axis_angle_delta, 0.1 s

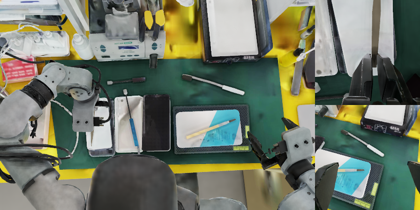R 171 -277 183, 74 32 -59, 38 -93 -4, 82. L 221 149 32, -24 -1 -97, 0 100 -1, 7. Camera 134 -5 854, 12 -3 -99, 3 -100 3

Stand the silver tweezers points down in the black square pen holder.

right position: 0.0 0.0 0.0
left position: 0.2 0.0 2.5; rotation: -0.25 -0.97 0.00 2.5; gripper: 0.0
